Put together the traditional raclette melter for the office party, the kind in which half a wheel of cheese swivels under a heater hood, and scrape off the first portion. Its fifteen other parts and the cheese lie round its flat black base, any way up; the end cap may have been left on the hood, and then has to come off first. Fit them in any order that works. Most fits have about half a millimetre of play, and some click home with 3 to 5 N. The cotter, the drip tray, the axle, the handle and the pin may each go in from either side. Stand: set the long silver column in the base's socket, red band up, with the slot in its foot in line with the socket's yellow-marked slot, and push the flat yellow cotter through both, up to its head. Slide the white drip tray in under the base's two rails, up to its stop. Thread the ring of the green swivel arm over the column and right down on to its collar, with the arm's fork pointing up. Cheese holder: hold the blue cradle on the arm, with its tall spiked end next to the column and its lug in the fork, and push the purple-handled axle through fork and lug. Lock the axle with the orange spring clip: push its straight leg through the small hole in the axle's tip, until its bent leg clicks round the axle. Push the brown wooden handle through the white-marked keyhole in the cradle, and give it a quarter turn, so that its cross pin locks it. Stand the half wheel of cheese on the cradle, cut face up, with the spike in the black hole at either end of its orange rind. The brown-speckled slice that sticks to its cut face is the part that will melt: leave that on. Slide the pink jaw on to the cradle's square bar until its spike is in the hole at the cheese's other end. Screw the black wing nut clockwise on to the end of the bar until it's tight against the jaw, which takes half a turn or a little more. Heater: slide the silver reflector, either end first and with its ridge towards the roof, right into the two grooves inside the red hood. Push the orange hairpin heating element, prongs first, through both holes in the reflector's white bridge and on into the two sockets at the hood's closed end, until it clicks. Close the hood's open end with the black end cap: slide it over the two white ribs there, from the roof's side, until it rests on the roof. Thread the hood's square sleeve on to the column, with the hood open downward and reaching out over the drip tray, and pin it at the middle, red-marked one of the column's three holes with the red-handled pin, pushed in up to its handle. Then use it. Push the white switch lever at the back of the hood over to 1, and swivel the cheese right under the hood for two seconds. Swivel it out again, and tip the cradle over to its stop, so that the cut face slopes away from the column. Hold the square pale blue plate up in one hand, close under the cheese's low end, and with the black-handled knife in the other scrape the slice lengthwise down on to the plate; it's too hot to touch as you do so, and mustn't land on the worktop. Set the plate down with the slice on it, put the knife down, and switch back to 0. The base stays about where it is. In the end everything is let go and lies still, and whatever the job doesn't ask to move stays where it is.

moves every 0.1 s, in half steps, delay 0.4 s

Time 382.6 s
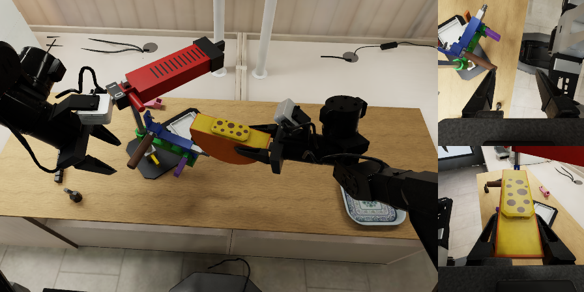C559 R509627337408523533534504594046 L454619319555583501510494401057

R455514521
R463516513
R471512512
R477508510
R478508508502500502490
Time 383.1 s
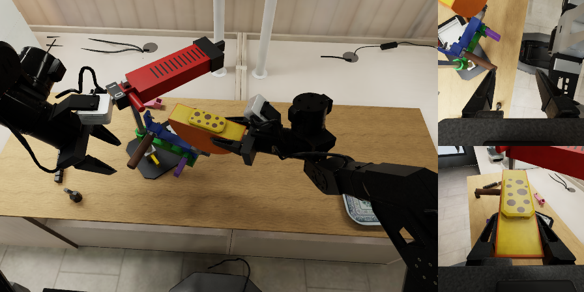C559 R499628342409521535536499593046 L454619319555583501510494401057

R482506505
R484506505
R484504507
R484506507
R486506505
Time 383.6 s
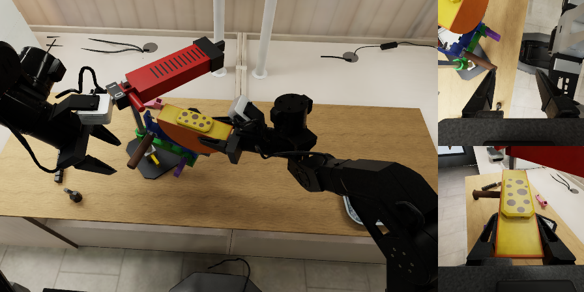C559 R492631344409521535536499593046 L454619319555583501510494401057

R492504503
R496500500
hold
hold
R496502498502502502490
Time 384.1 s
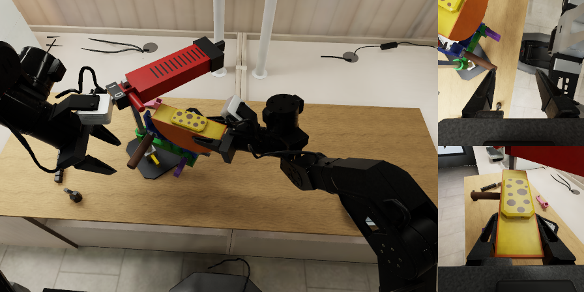C559 R489633345409521535536499593046 L454619319555583501510494401057

R494504496502504502490
R493510490502504500490
R493512490502504500490
R492506495
R490504499
R494504500
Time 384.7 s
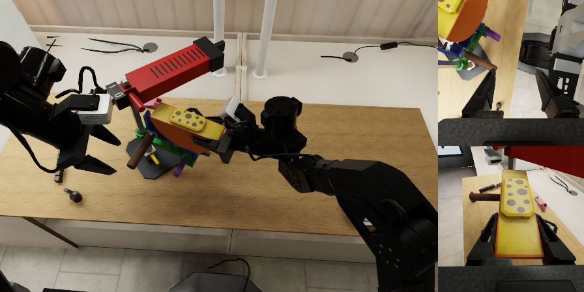C559 R489633345410520538538498592046 L454619319555583501510494401057

R496504502
hold
hold
hold
hold
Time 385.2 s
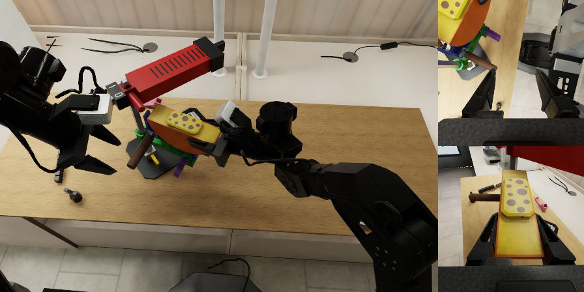C559 R487633344410519539539497592046 L454619319555583501510494401057

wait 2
R500504500
R500506500
R498504502
R494504502
R492504503
R494502502
R492502503
R490502505
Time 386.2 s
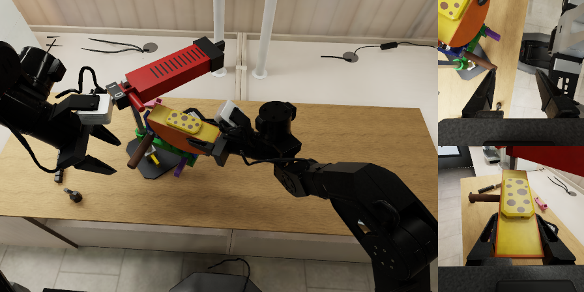C559 R486634345410519539539497592046 L454619319555583501510494401057

R488500505
R490498503
R492500503
R492500503
R494500502
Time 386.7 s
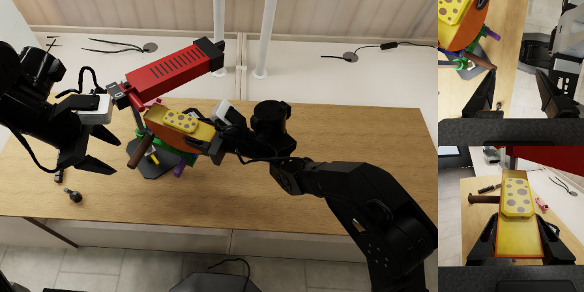C559 R484634346410519539539497592046 L454619319555583501510494401057

R496500502
hold
hold
R500500500
hold
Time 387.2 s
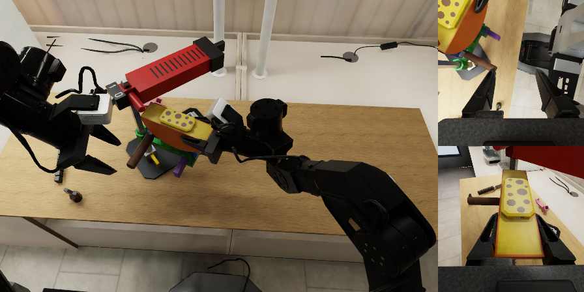C559 R483634346410520539539497592046 L454619319555583501510494401057

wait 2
R500500500500500500514 L483504519502490506464
R500500500500500500512 L467506540507480510464
R502506498498500498507 L456512553509476509478
R504514498 L452516558509474509500
R502510500 L459514549507478510500
R518504495 L461516549507478508500
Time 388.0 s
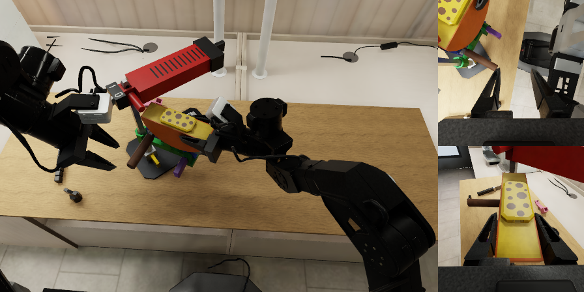C559 R483632346410518539539496592057 L451620322552585505516496401025

R535502488 L458518555511476507500
R541498485 L456516553510476505500
R543494489 L457520551508478505500
R543494485 L456524557510478505500
R543494485 L456526559510476503500
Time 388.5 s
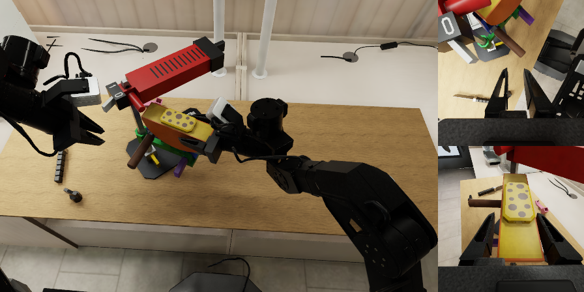C559 R485633345410519538538497592057 L441623336543588522536506407021

R541494485 L456528557510476503500
R539494487 L458530557510478503500
R537494487 L460532557510480501500
R524496492 L474524534506488502500
R512500497 L476528532506488500500
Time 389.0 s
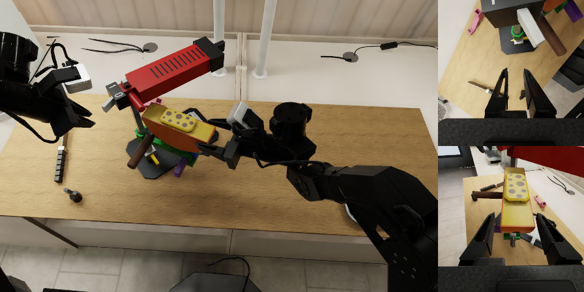C559 R493631341410519539539497592057 L432627348535586537551515416021

R504502500 L473532546512484499500
L466540555514482499500
L478532530504490500500
L484536529506492498500
L487542543512490495500
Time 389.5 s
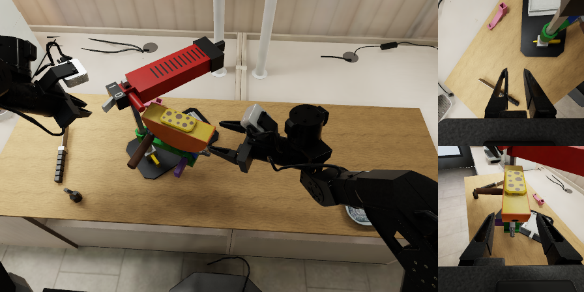C559 R498630339410519539539497592057 L424634362528582551563524427021

L483554549514488495500
L490544527506492498500
L502544524506498496500
L509544535512498495500
L513560543512498493500
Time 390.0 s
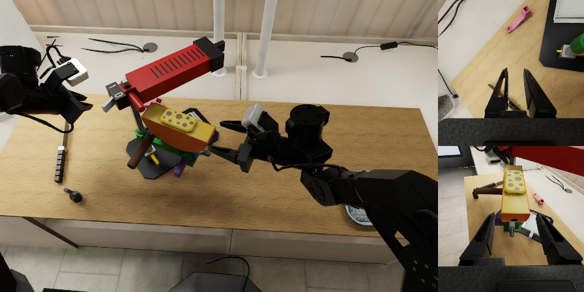C559 R499630339410519539539497592057 L420643373525575561571529435021

L510550521
L518542525504502496500
L523538539510504495500
L529550546510504495500
L529560546504504496500
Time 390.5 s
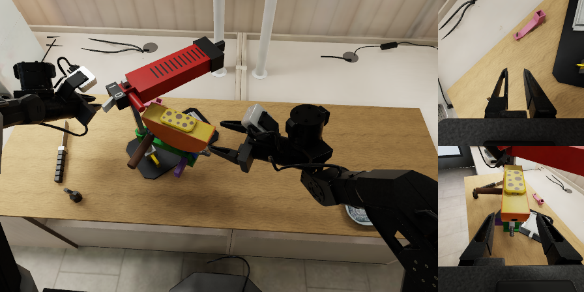C559 R499630339410519539539497592057 L420656381526570566573530439021

L529552546504504498500
L525540542506502498500
L520528531
L514522525
L512518523
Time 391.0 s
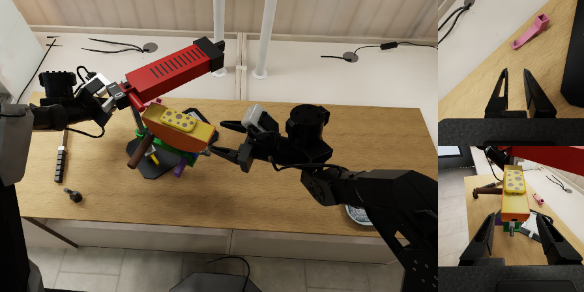C559 R499630339410519539539497592057 L426666391531565570572532439021

L510514521
L509514515500502498500
L507512512
L505512510
L507510512
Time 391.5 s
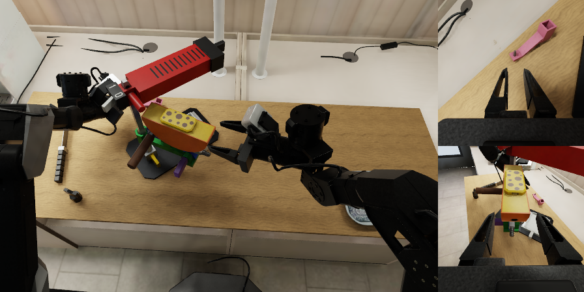C559 R499630339410519539539497592057 L430671397532563571572533439021

L509510511
L509508509
L504504504
hold
hold
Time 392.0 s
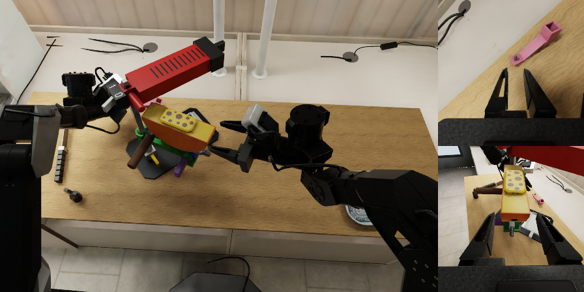C559 R499630339410519539539497592057 L431674401533562571572532438021

hold
L507512512
L510520521
L512526521
L509522517
L507514516
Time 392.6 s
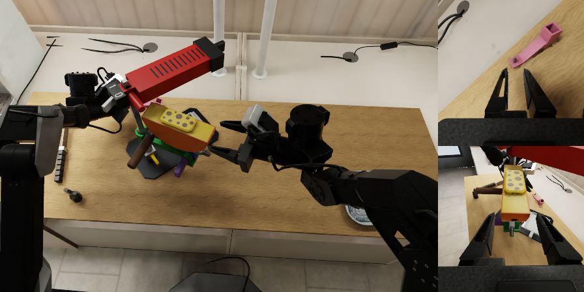C559 R499630339410519539539497592057 L432675402533562571572532439021

L507510514
L507510512
L505512510
L505512510
L505510510
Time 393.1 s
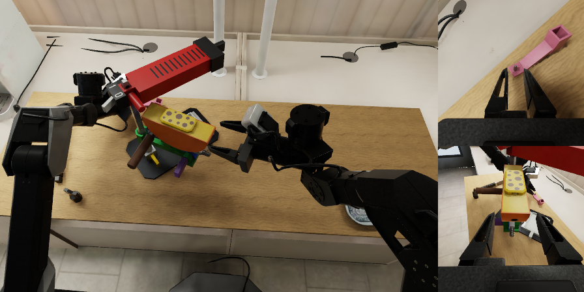C559 R499630339410519539539497592057 L434680406533562571572532438021

L502506506
hold
hold
hold
L500500500500498502480
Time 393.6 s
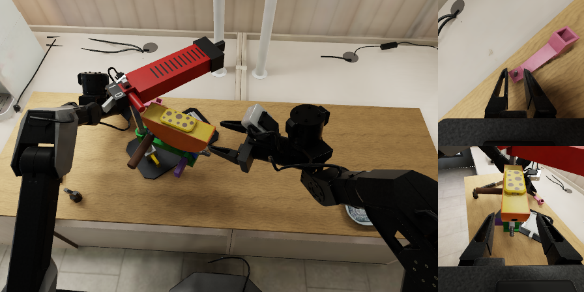C559 R499630339410519539539497592057 L435682408533563571572532438021

L500500500500498502480
L502500500500500500493
L502500500500500500495
L500500500500500500495
L500498500500500500495
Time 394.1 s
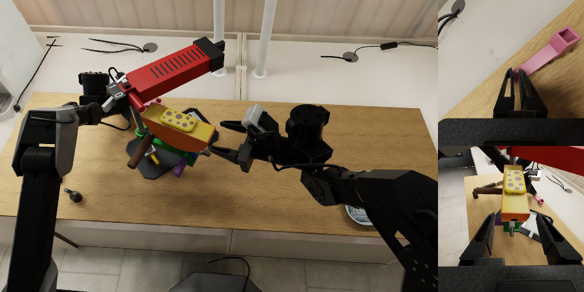C559 R499630339410519539539497592057 L435682409532563571572533439006

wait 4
R489496491506500498482 L496472498
R481492483512500495482 L492442497
R481492483510498497491 L490444501
R481490485510498497500 L477448486494496498495
R485494491512500495500 L459462463482492497495
R483492487510498497500 L453466459480490497495
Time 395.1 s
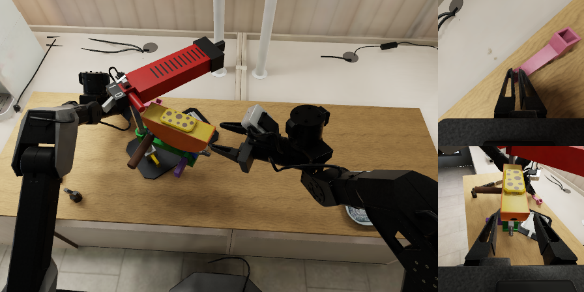C559 R499630339410519540540494592045 L435681407532565569572531438006

R481492487512500497500 L455464455482488495495
R479492487518500495500 L458472445477488494495
R479492485516498495500 L464478448479490493495
R477492488518498495500 L466476448479488493495
R473494488522500492500 L470478440477486492495
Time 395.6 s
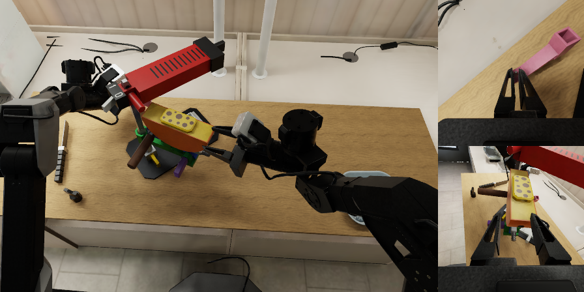C559 R495628337411518542539483591040 L428670399529572562576521439006

R475496490518500495500 L477478452481488493495
R471496490522500494500 L478476449481486491495
R467492492530500492500 L482476439477484490495
R469496490522498494500 L485478453483488491495
R471504492522500492500 L489472453485486491495
